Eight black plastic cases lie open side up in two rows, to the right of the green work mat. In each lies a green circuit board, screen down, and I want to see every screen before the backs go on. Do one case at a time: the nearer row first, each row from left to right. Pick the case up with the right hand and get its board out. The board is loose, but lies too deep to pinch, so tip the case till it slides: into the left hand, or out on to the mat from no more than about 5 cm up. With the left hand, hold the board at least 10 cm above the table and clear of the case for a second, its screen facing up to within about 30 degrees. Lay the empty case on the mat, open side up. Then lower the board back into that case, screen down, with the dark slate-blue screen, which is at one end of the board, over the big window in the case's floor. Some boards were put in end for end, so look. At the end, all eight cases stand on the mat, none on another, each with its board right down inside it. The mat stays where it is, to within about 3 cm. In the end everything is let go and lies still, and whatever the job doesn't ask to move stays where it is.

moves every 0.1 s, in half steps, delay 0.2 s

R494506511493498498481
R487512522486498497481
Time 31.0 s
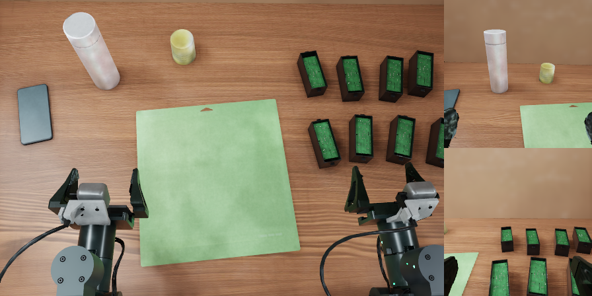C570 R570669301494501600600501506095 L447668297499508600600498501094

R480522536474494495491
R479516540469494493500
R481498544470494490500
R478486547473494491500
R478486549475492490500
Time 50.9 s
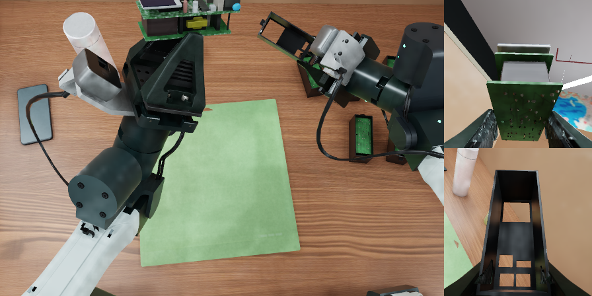C570 R532640341434534568550452572040 L489583308542423548532463413034

R486490492491496505490 L489484483513500506490
R487490494491496505490 L486480480512500504490
R487492494491496505490 L486480480512500504490
R487492494491496505490 L486476480511500502490
R485492495493494505490 L491476478511502500490
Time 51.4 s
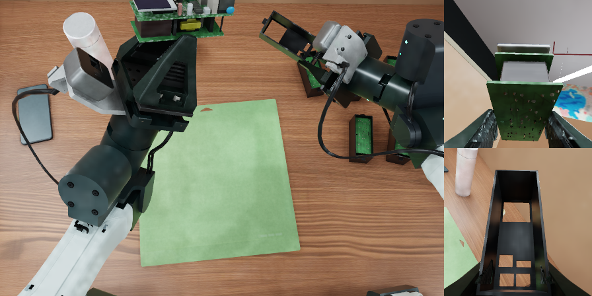C570 R532640341435537567552457574040 L487583308546424545535469412034

R485490495498494505490 L493476477510502498490
R485488495498494505490 L496478478510502498490
R485490495498494505490 L494478479507502497490
R485490495500494504490 L495480481507502497490
R488490496499494503490 L493480481507502497490
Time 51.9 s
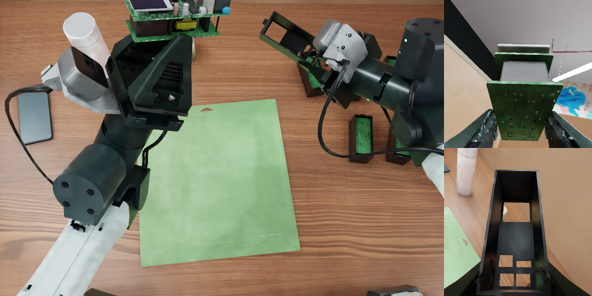C570 R532640341436538566553459575040 L486583308548424544536471411034

R490492495499494503490 L493482483507500497490
R492494497 L496486484
R494498496 L498490488
R497500497 L499494492
hold
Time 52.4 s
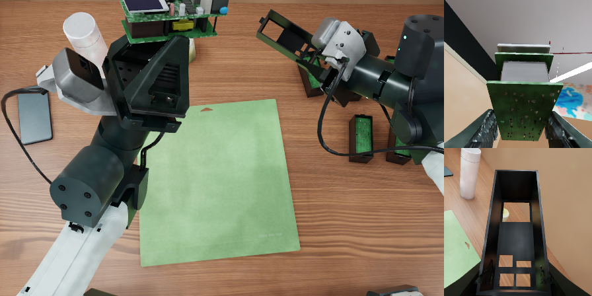C570 R531639340434537565552460576040 L486581306547422542535473410034

hold
hold
R480516497497500499490
R460528492496502500490
R444546489489504500490
R444568489483508500490
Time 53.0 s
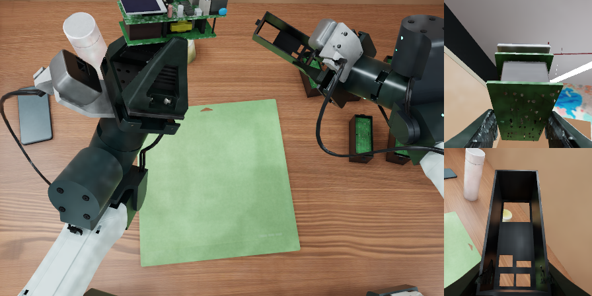C570 R528638339432537563550461577040 L486580305547422541535474410034

R444582489478512498490
R469570497480514497490
R471568496481514496490
R466570496482516498490
R449580490480514497490
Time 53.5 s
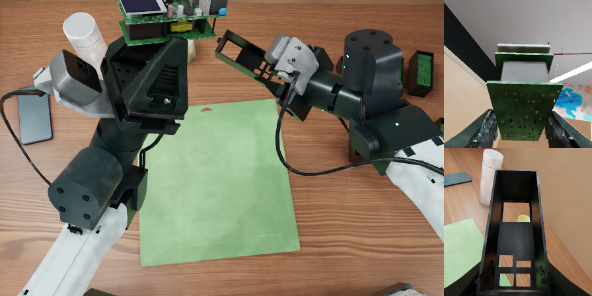C570 R514645336430541559549467580040 L486580305547422541535474410034

R470572495481512496490
R473570498481514496490
R467570498482514498490
R451580491480512497490
R471572492483512496490
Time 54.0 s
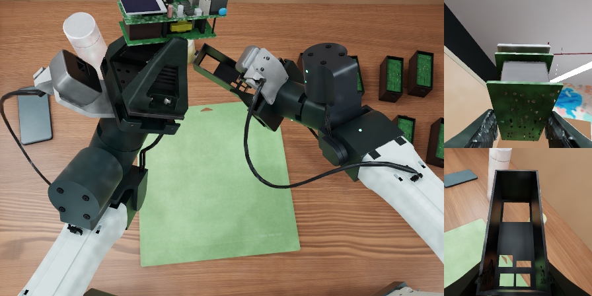C570 R505653335432545557552474582040 L486580305547422541535474410034

R474572495483514496490
R468570495484514498490
R454582492481512496490
R472570494483512496490
R476566499486514497490
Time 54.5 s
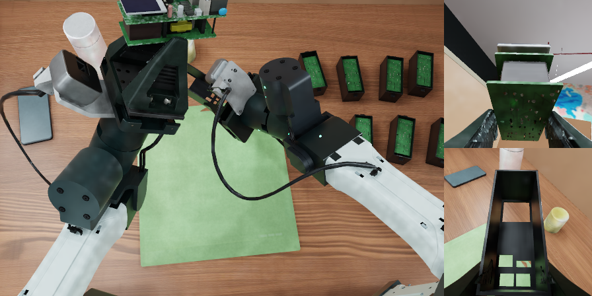C570 R492664332432550554553483583040 L486580305547422541535474410034

R473562502487514499490
R461576498484512498490
R474560499488510496490
R476552505491510499490
R473546513494512502490
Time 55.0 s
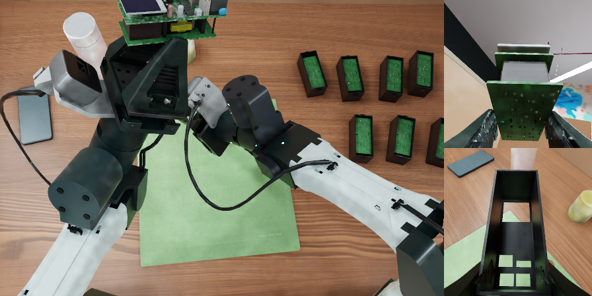C570 R482678329435558549555492583040 L486580305547422541535474410034

R468552512492510501490
R472568511496510500490
R476570516500508500490
R488554513502508499490
R496562512500508496490 L508512521494500502490
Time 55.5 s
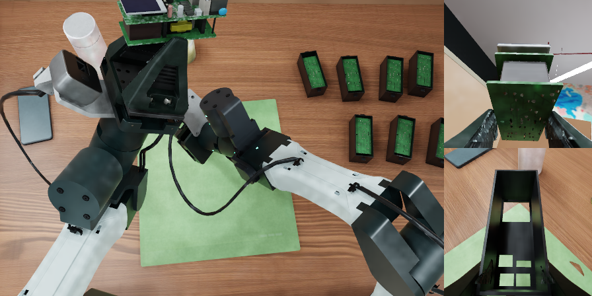C570 R475690329435560547557498582040 L486580305547422541535474410034

R497562514501506497490 L518524540489500504490
R501574513500506496490 L523540560474498510490
R504580509500506494490 L528550571461498515490
R507572506500506496490 L523546560459498516490
R508566505500506496490 L519538542463500515490
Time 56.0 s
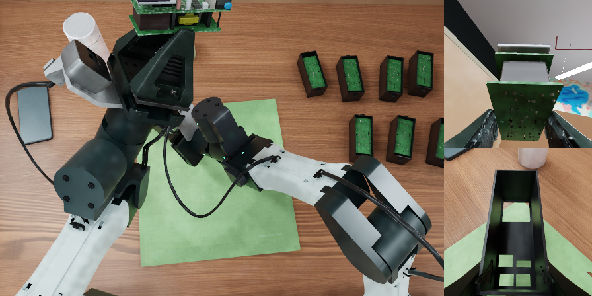C570 R471700331435559547558499582040 L487583310549426547537469412034

R511560502500504494490 L513526527466500513490
R514556499499504492490 L510520520468502512490
R514544499500504494490 L507524519468502512490
R514534499500504496490 L505528519468502512490
R514528499500504496490 L503530518468504510490
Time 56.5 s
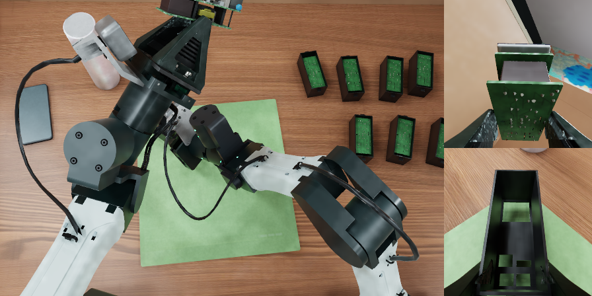C570 R470710333435559547558499581040 L491600325555458572544441432034

R516526498500504494490 L500530517468504510490
R516524498500504494490 L498530516465504509490
R516522498500504496490 L493528516464504507490
R516522498500504496519 L492528514465506505490
R516522498500504494519 L492530514465506503490
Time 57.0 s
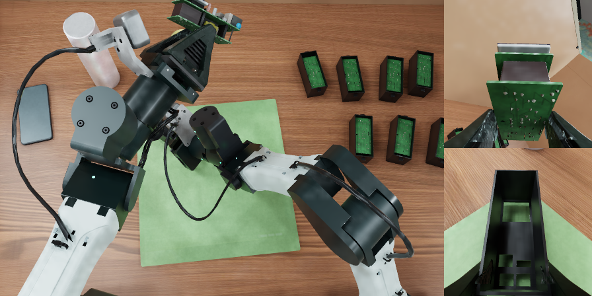C570 R470711333435559547558499581040 L491614331557490582551427455034

R521518492500504494512 L493538516462506502490
R522508489500504494500 L495548521458506501490
R523486487 L493552522456504502490
R524462489 L493552520457504500490
R527436485 L492548518458504497490
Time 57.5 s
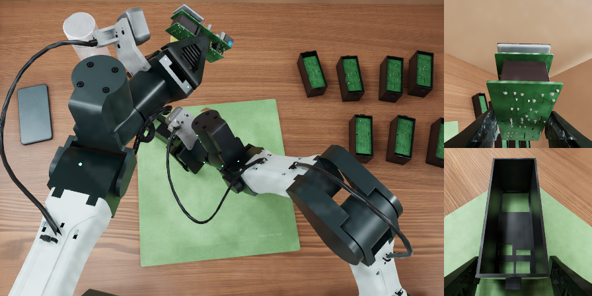C570 R472715332437561547559498581057 L489626333557520580556420480034

R528412485506500504500 L492550518457504495490
R544404485507502506500 L494550517457504495490
R559410486507506506500 L493550516457504495490
R550434491506506504500 L498530511470504495490
R562444499505514502500 L498522511476504492490
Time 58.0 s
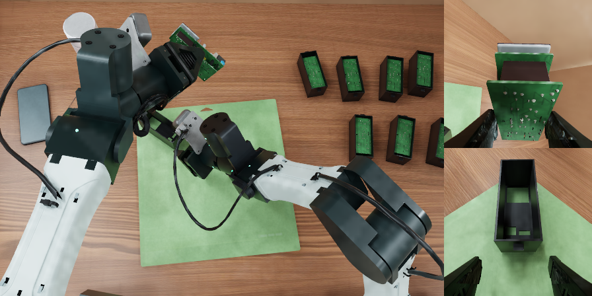C570 R478707327438562547559498581057 L486641336555547569559419508034

R575452499504522500500 L499522509475502490490
R592450499504530500500 L495530510471502492490
R571452507506526504500 L497524510477502492490
R574456508504528505500 L497524510477502492490
R583464504503530503500 L498526507475502490490
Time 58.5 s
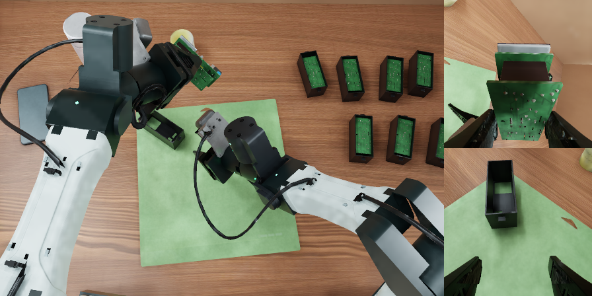C570 R490699324442561554566497575057 L484649337555560558559423524034

R598462503503536501500 L497534508470500490490
R576462507503530503500 L498526507477500490490
R576466509505530502500 L497526508475500490490
R586472505503532503500 L497526508472500489490
R602472503503536501500 L497534510470500488490
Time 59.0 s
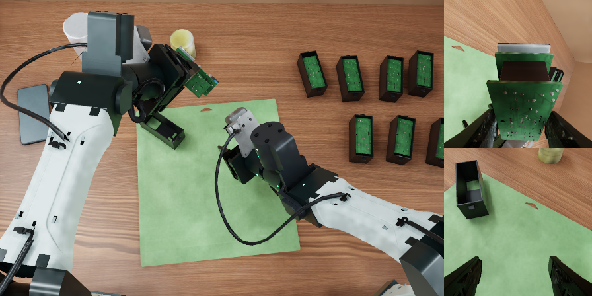C570 R503695324451561562577497564057 L483655337555568549558427536034

R579470506503528503500 L499528509477500490490
R577472504505528502507 L498528507476500488490
R584478502503530501507 L498528505474498489490
R601478499503534501500 L496534506470498488490
R579476504505528502500 L498528505474498489490
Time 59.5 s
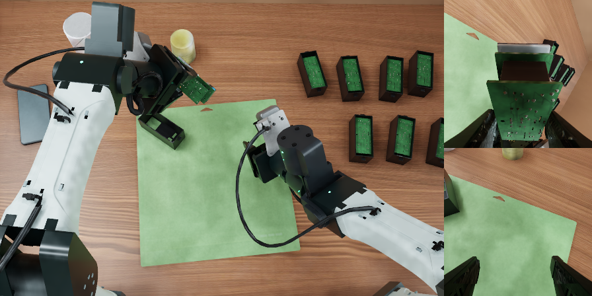C570 R517691324462560570586497550061 L482662337555575537557434549034

R578478502505528502505 L498528507475498486490
R585484499503530501505 L498530505473496487490
R600482498503536501500 L496536506469496486490
R577480500503528501500 L498530505473496487490
R577484500503528501505 L496532506475496486490
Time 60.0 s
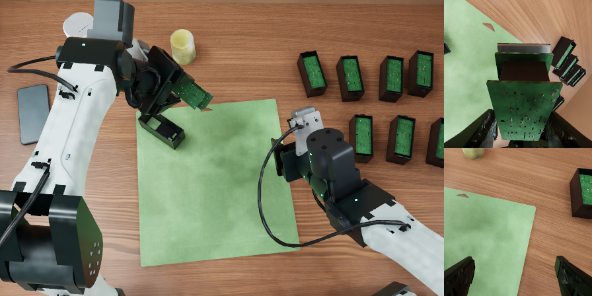C570 R535689324477560577595496532068 L480670338556580524555443561034

R585488499503530501505 L495536504473496485490
R600488498503534501500 L493544503468496484490
R576488496504526500500 L494538502475496486490
R576490496504526499500 L493536503485496489490
R583492493502528499500 L490532502491498488490
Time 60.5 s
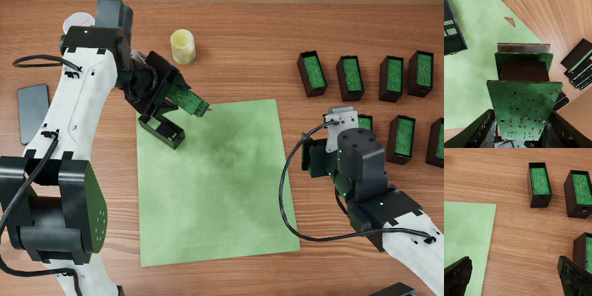C570 R549687324490560580599497515072 L478677338557581512552453571034

R598492494502534499500 L485542499491498488490
R575492494503526501500 L489546494489500489490
R572500493503520501500 L485548489483500494490
R574508493500514500500 L483544489481500496490
R574508493502510499500 L477540492482500498490
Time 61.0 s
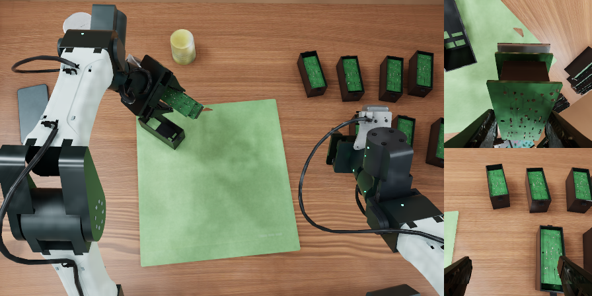C570 R566686325505559581600496496072 L475683339558581510551455573034

R549500498 L480528499487500499490
R523510498 L482520503491500499490
R505520496 L484516504491500499490
R500530494 L486518501490500497490
R502532493 L486518501490498497490
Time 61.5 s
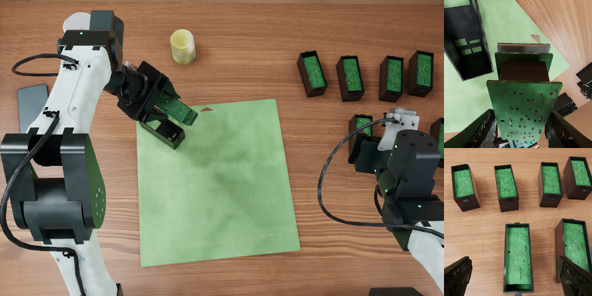C570 R578689324512558581599497488073 L472688338556583504552461576034

R502526495 L487518501490498497490
R505516496 L492514501492498497490
R504514494 L492514501492498497490
R505514496 L491514499492498497490
R505518496 L489516500492498497490
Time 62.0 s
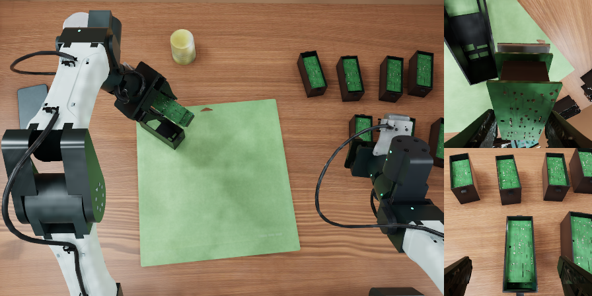C570 R577694324511559580599497489073 L470689338555584502553463576034

R504518494 L489516500490498497490
R504512494 L491514499492498497490
R505506496 L496512500494498496490
R503502497 L496510500494498496490
R505502496 L497510499494498496490
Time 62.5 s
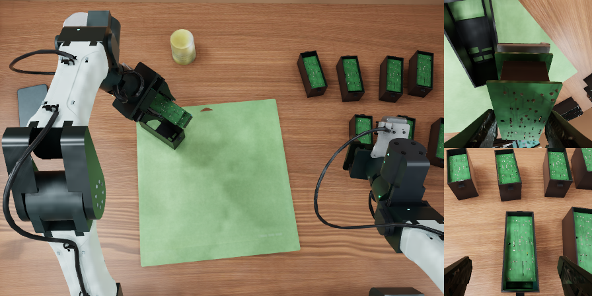C570 R577697324511559580599497489073 L469690338554584500554465577034

R505500496 L497510499494498496490
R503500497 L497508499494498496490
L500504500496498495490
hold
R502496499 L504496500
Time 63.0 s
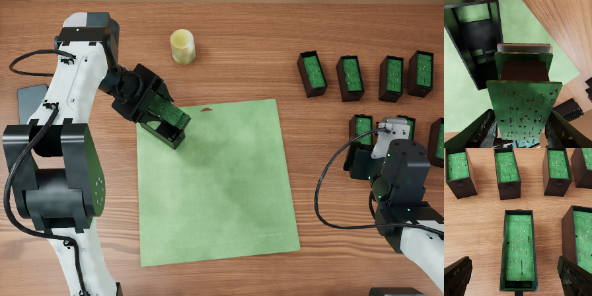C570 R578697323511559580599496490073 L468692338554584499554467578034

R502494499 L504496500
R500494500
R501494502
hold
hold
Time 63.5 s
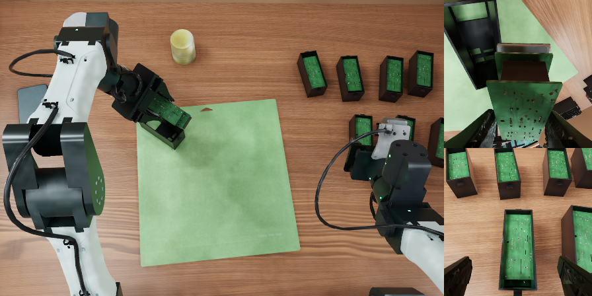C570 R578697323510559580599496490073 L468692338555583499553466578034

hold
L496506500498500501490
L492510497497498503490
L490510497
L490514495495498504490
L487518494494498507490
L484520493492498507490
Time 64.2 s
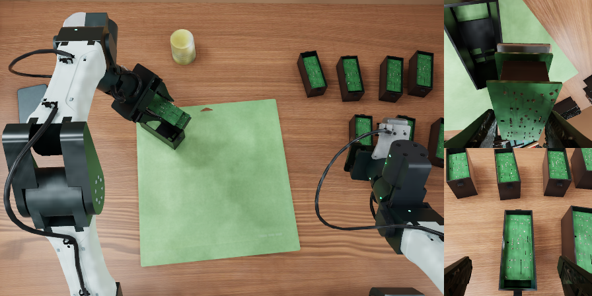C570 R578697323510559580599496490073 L468692338556583499552466578034

L482520492491498510490
L481520495491498510490
L481518496494498511490
L483520496495498510490
L483520496494498511490
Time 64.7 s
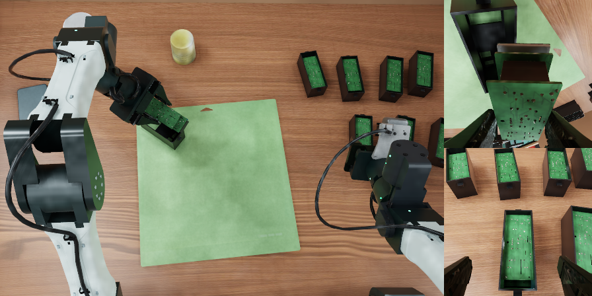C570 R578697323510559580599496490073 L466694337554584495552471580034

L483522494493496509490
L484524493493496509490
L484524493493496509490
L489520494493496509490
L489518494494498507490
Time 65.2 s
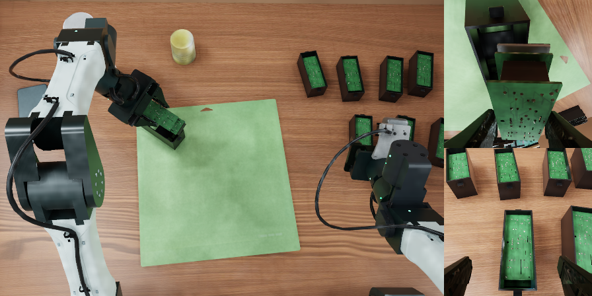C570 R578697323510559580599496490073 L465696336552585494553474581034

L492514495496498506490
L492512495496498506490
L492510495496498506490
L492510495496498506490
L494510496498498505490
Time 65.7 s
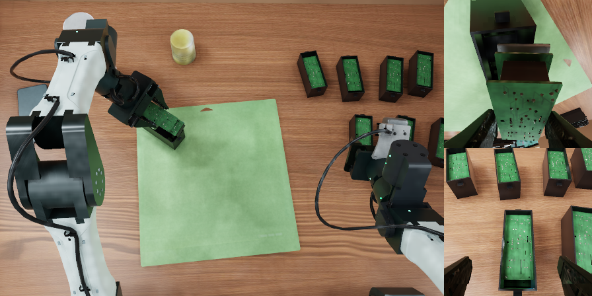C570 R578697323510559580599496490073 L464698336551586493553475581034

L496508495
L498506494
L500504494
hold
hold
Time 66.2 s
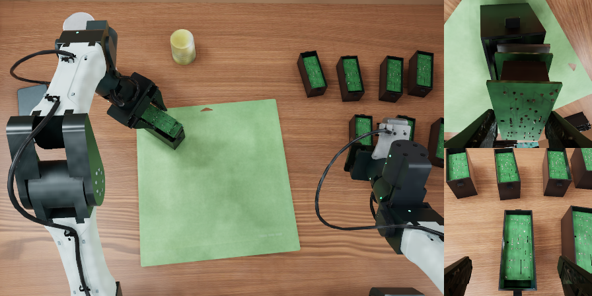C570 R578697323510559580599496490073 L463699336549587492553478582034

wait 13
L500496500
L500494500504502499490
L499494503
L499492503506502498490
L499492503506502498490
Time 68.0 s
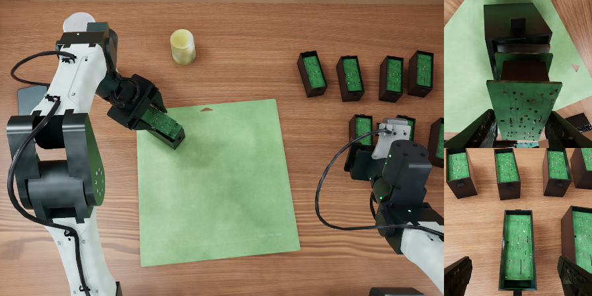C570 R578697323510559580599496490073 L463700335549587491552479583034

L498492501506502498490
L498492501
L498492501
L498492501
L498492501
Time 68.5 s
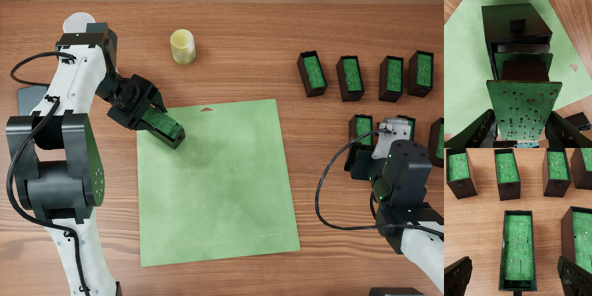C570 R578697323510558580599496490073 L463700335550586492552478582034

L501492502
L501492502
L503494501
L503496501
hold
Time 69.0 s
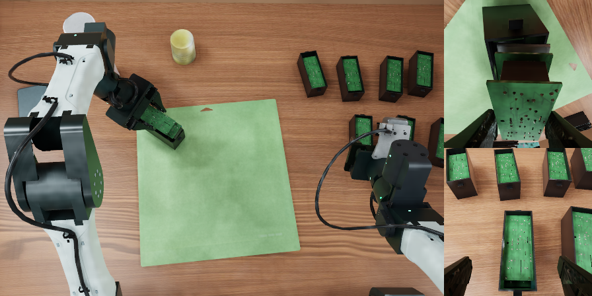C570 R578697323510558580599496490073 L463699335550587493553476582034

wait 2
L497500497
L492498495497500499490
L491498493
L487500494
L486498491496500500490
L489498489
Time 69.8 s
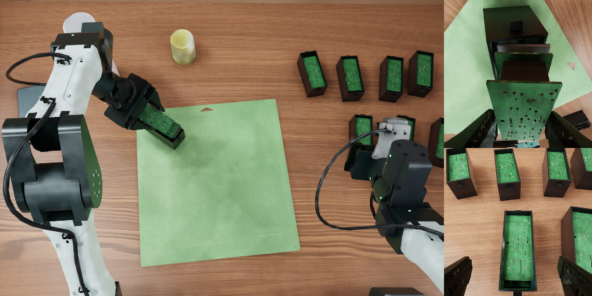C570 R578697323510558580599496490073 L462698335550586494553475581034

L490498491
L492500495
L493504498497500503490
L496508501494500507490
L498512505495500508490
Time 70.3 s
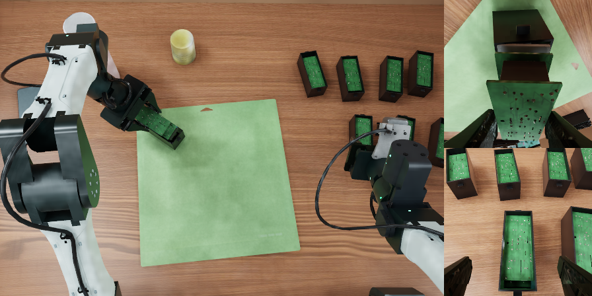C570 R578697323510558580599496490073 L461698334551586493553476582034

L499516513494502513490
L499520513494502513490
L500528511489500515490
L505540502483500517490
L511546500481500518490
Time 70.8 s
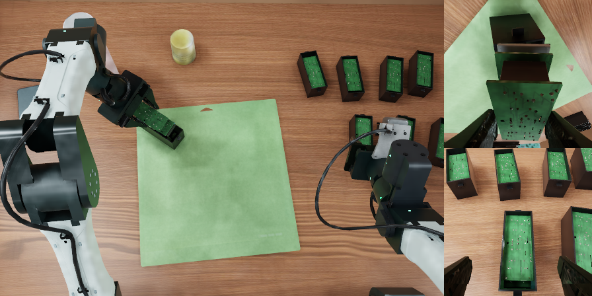C570 R578697323510558580599496490073 L459696336548588494553476581034

L511548500480500521490
L509548501481500522490
L510546503482500524490
L506544500484498519490
L506546500485498521490
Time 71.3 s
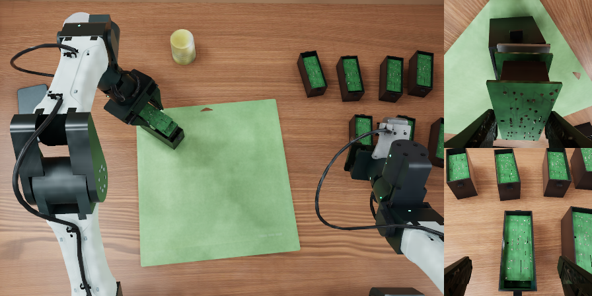C570 R578697323510558581599496490073 L461699337540591489556486582034

L508548499481498522490
L506548498483498522490
L503546497485500517490
L502544495487500511490
L500544496488500509490
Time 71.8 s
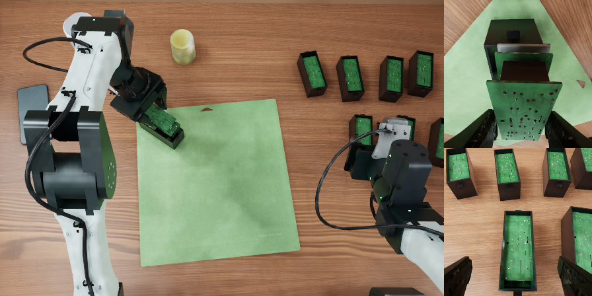C570 R578697323510558581599496490073 L463700337533593486556493583034

L500544496488500509490
L500542496488500509490
L502542495488500507490
L500500500500500500490
hold
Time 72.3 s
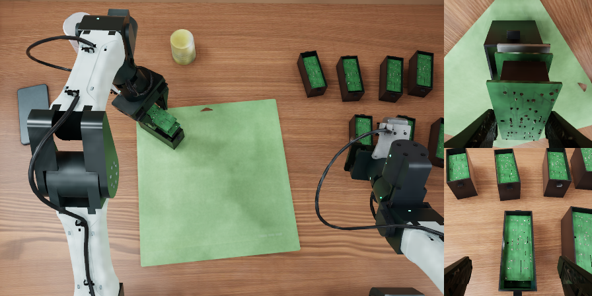C570 R578697323510558581599496490073 L463700337530594485556496583034

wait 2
L502494499
L502488499
L503474501
L506462504504500494490
L511454506514500482490
L517450506523500470490
L528444500527500459490
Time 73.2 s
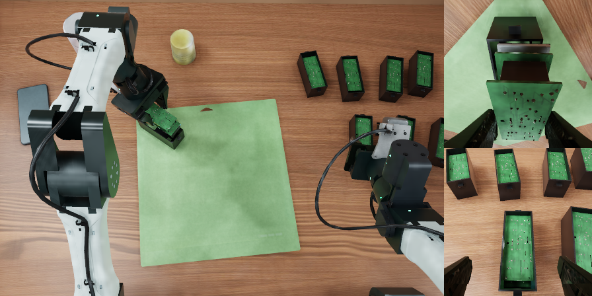C570 R578697323510558581599496490073 L463698337529594484556497583034

L529436497530500456490
L526448496527500459490
L526462494521502466490
L512476493510502477490
L500482494504502488490
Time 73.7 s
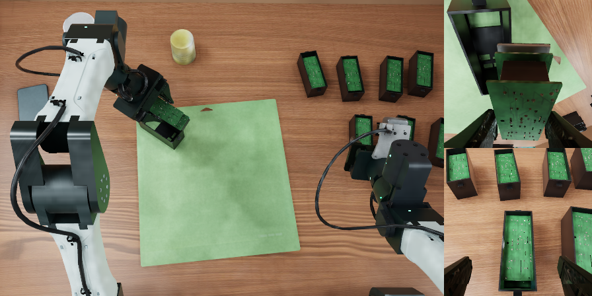C570 R578697323510558581599496490073 L468694338548588497552474581034

L489484498503500492490
L486488501503500497490
L485492499501500497490
L483496500499500498490
L483498505500500500490
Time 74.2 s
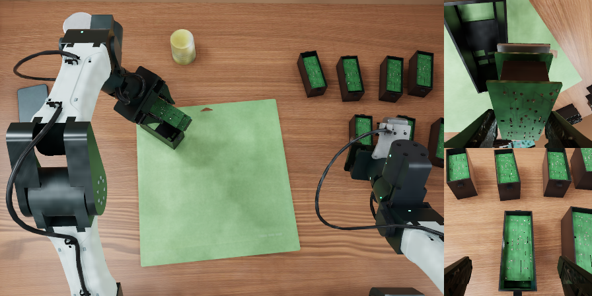C570 R578697323510558581599496490073 L468694337552585498551471581034

L485498506
L488500507
L489502504
L489502504
L489502504
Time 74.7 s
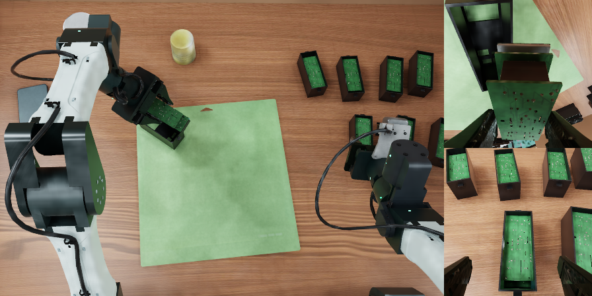C570 R578697323510558581599496490073 L467694337552585497551471581034

L491500505
L495500504
hold
hold
hold
